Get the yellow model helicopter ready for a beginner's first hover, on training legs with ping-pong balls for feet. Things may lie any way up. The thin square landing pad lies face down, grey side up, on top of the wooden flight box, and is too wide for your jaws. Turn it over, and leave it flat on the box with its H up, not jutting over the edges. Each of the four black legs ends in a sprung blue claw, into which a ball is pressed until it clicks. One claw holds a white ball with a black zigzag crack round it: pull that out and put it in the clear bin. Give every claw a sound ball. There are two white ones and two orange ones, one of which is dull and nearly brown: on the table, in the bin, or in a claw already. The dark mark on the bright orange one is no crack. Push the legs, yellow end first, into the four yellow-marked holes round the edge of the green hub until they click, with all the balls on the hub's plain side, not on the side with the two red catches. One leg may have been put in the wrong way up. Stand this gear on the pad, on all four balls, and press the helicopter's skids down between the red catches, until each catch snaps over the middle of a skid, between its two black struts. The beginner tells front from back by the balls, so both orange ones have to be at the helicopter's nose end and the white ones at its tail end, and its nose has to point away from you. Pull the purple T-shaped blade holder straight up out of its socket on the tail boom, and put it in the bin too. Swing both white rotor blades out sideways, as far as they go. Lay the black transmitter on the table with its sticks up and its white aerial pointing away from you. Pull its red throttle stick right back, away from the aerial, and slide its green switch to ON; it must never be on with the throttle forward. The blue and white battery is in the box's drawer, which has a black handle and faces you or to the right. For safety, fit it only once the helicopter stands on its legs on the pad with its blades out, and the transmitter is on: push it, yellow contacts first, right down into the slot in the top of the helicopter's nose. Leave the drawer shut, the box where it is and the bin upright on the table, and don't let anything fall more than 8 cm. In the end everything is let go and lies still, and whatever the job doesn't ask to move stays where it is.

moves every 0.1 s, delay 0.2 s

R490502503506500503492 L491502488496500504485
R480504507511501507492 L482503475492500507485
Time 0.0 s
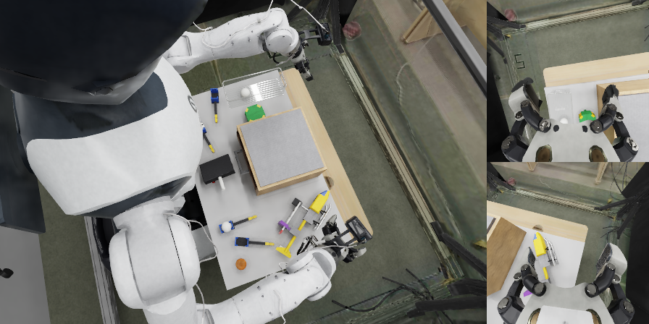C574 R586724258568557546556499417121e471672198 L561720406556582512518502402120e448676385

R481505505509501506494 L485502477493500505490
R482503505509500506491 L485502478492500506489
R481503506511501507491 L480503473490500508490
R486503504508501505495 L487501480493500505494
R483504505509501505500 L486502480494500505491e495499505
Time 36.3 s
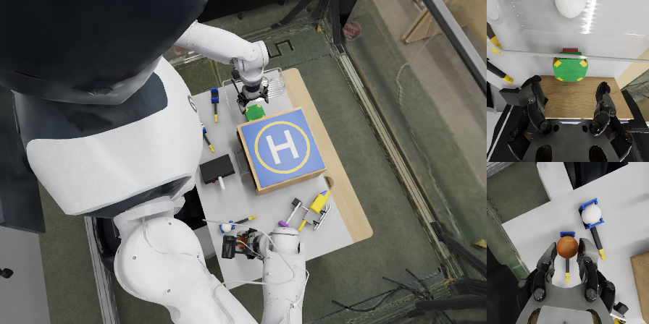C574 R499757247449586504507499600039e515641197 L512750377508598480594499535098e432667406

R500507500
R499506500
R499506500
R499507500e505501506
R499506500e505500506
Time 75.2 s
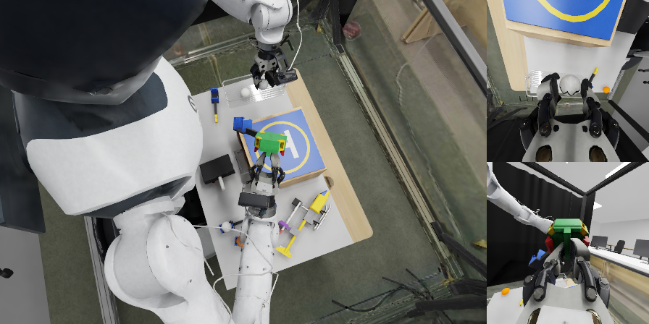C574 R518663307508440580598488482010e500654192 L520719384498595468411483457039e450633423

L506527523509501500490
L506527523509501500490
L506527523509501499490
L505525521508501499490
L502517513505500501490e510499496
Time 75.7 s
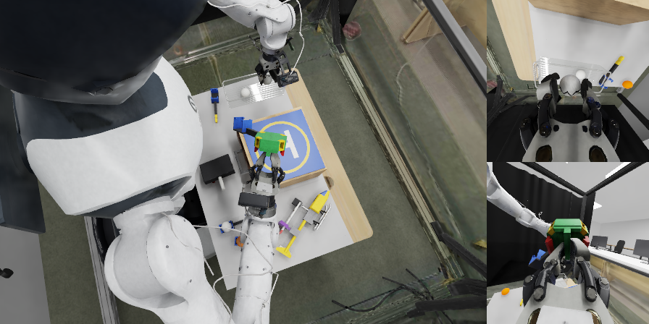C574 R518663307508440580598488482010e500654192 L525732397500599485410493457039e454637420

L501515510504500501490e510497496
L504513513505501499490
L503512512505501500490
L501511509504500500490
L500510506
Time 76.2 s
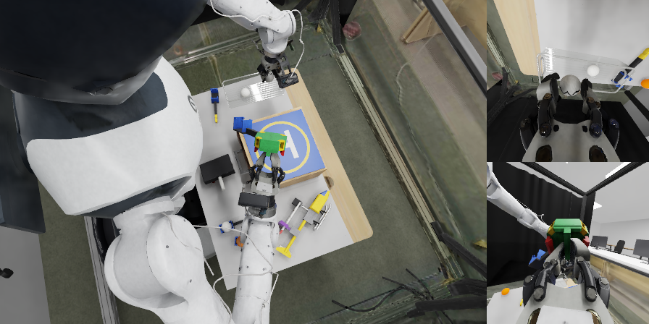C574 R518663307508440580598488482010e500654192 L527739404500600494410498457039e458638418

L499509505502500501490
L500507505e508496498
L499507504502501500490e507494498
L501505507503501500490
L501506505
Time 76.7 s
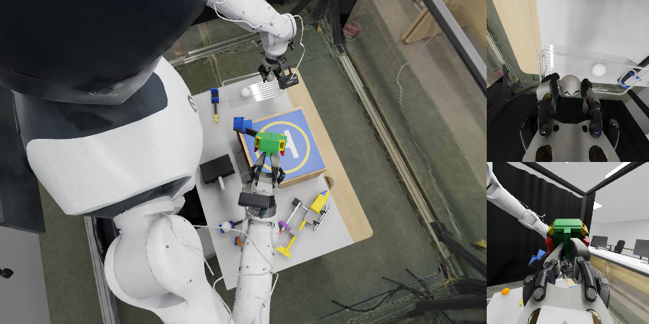C574 R518663307508440580598488482010e500654192 L528742407501600498410500456039e460639416

L501504503
L499502502
L498502500
L498502499
L498502499
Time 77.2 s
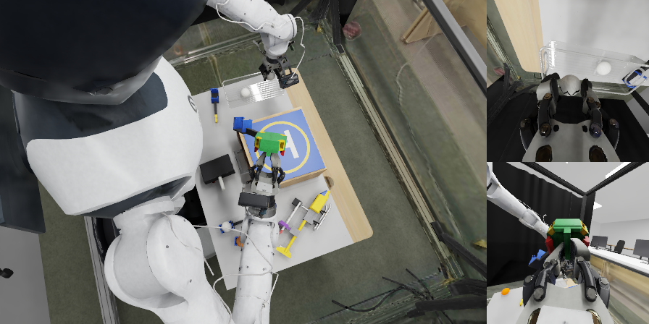C574 R518663307508440580598488482010e500654192 L528743408500600499410500457039e462639415

L498501499
hold
L499513499501500500490
L499526500
L497531499
L497528501
L498519501
L499515501
L501514501
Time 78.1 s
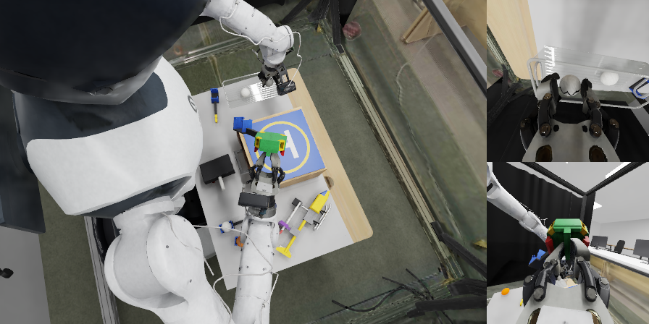C574 R518663307508440580598488482010e500654192 L528756408500600500410500457039e465644411

L499513501
L499511501e507501493
L500509501e507500494
L501504502
L502504502
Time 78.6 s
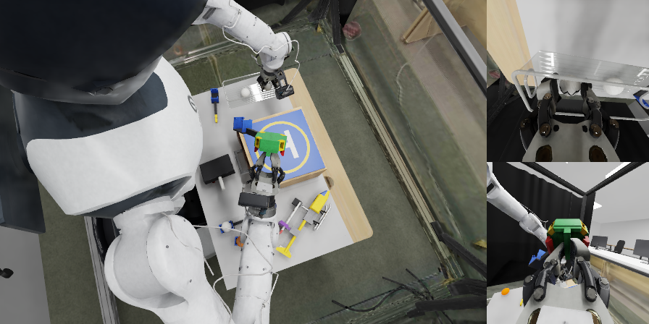C574 R518663307508440580598488482010e500654192 L527762408500600500410500457039e467647407

L502506502
L500507500
L499506500
L499503501
hold
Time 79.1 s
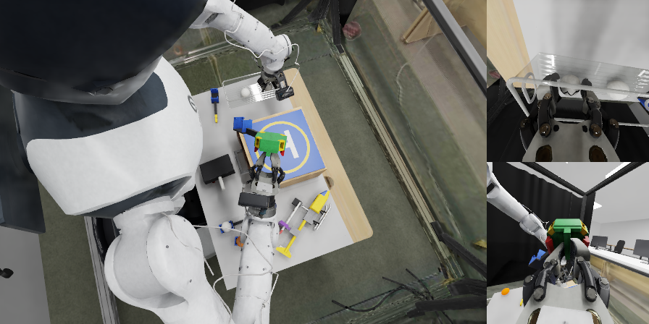C574 R518663307508440580598488482010e500654192 L528765408500600500410500457039e469648405

hold
hold
L500500501500500500514
L500500501500500500512
L500500500500500500509
hold
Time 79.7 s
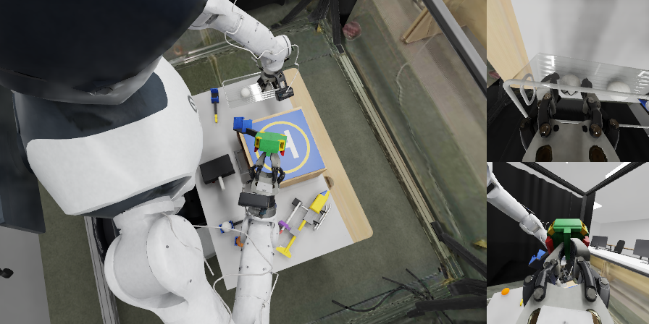C574 R518663307508440580598488482010e500654192 L528765408500600500410500457049e469648405

hold
hold
L500483500
L500465500
L505455501
L506455499
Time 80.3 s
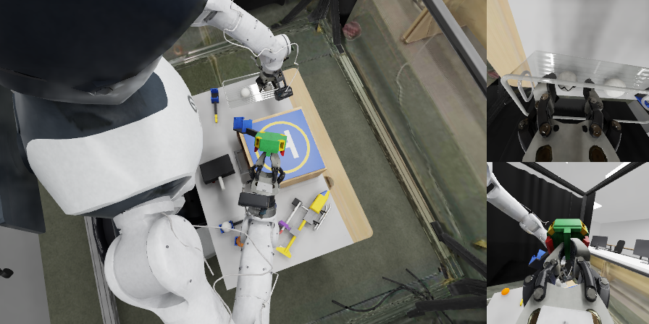C574 R518663307508440580598488482010e500654192 L526759409499600500410499457050e466645408

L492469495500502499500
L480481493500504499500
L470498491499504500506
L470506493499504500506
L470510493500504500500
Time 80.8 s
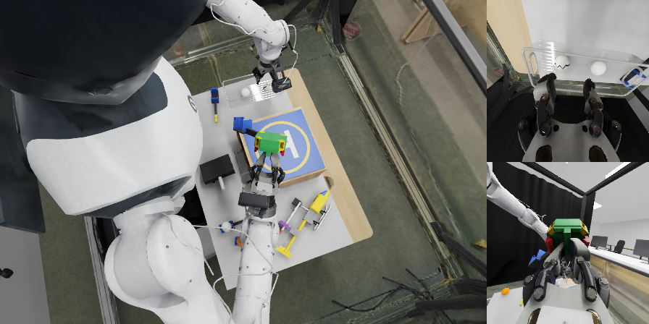C574 R518663307508440580598488482010e500654192 L520746407501600501408501460052e458637418

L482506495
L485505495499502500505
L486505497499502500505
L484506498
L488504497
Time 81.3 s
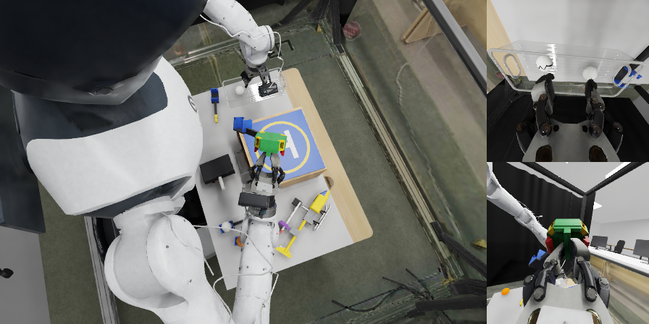C574 R518663307508440580598488482010e500654192 L510750404501600500406501465059e452636422

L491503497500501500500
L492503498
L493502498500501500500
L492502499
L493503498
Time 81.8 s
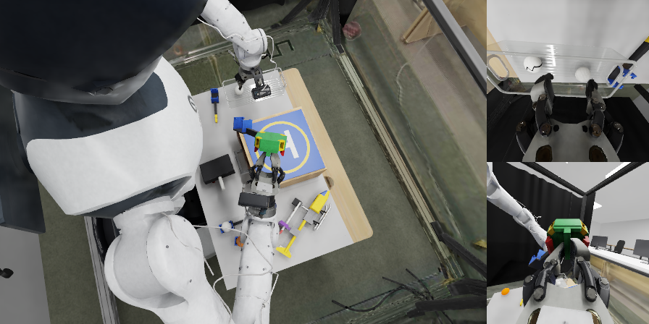C574 R518663307508440580598488482010e500654192 L506751403500600500406500467059e449636423

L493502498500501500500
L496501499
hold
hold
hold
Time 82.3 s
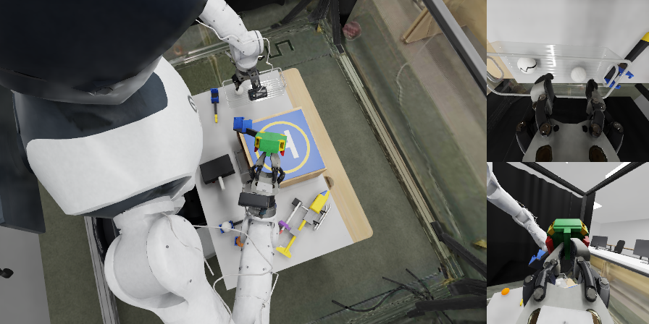C574 R518663307508440580598488482010e500654192 L503752403500600500405500468059e449636423

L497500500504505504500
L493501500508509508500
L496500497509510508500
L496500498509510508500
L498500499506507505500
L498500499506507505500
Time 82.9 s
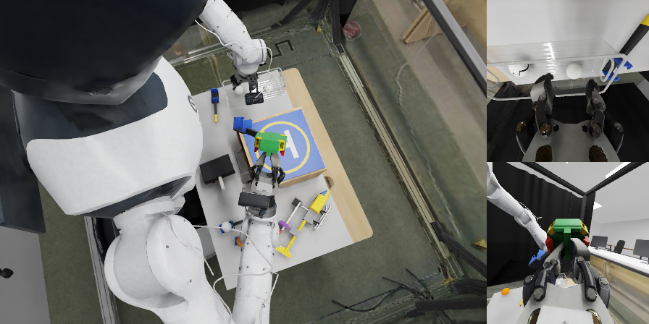C574 R518663307508440580598488482010e500654192 L500753403489598514402492481059e454638420

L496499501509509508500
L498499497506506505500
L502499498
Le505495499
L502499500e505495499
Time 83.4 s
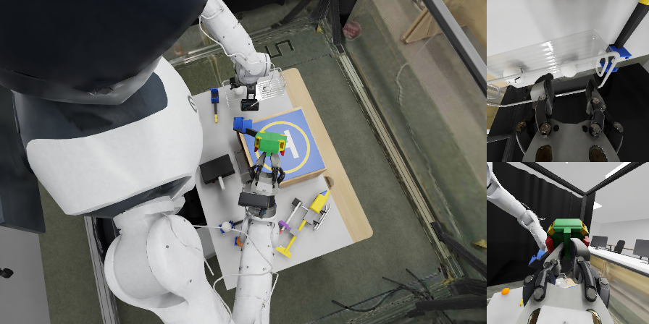C574 R518663307508440580598488482010e500654192 L498753403483595524402485489059e459639417

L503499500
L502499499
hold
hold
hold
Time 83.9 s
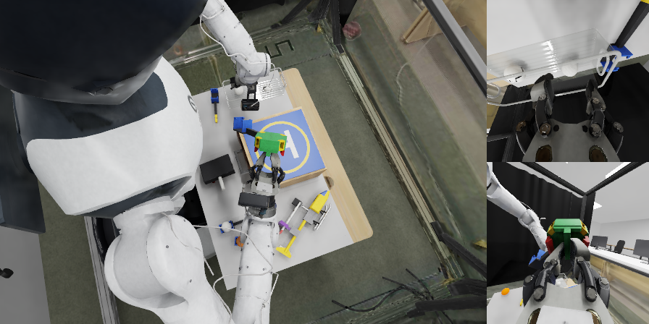C574 R518663307508440580598488482010e500654192 L498753403483595525402486489059e460638417

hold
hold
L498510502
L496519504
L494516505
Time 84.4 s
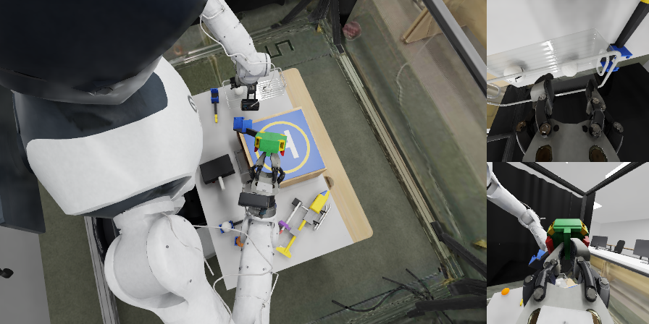C574 R518663307508440580598488482010e500654192 L499754403484596524402486489059e460639416

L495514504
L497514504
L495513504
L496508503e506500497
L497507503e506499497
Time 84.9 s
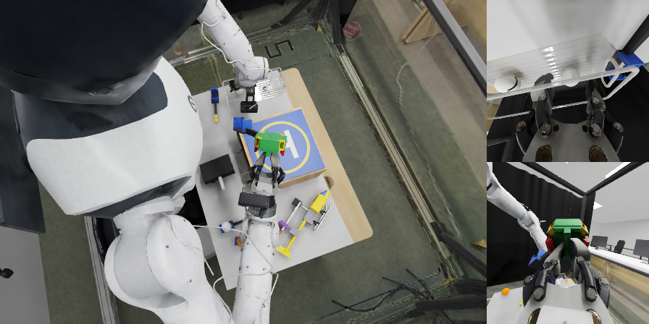C574 R518663307508440580598488482010e500654192 L497761404483596524402486489059e461642414

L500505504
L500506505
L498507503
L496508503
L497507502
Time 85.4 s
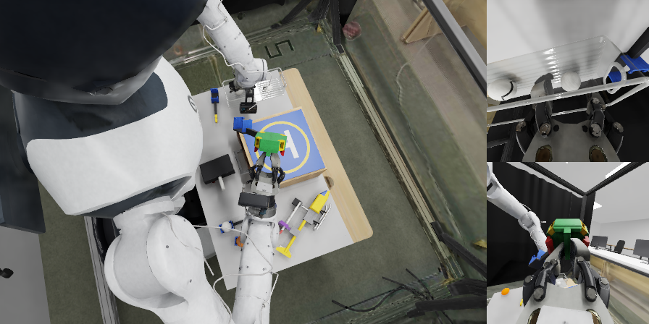C574 R518663307508440580598488482010e500654192 L497764405483596524402486489059e463643413

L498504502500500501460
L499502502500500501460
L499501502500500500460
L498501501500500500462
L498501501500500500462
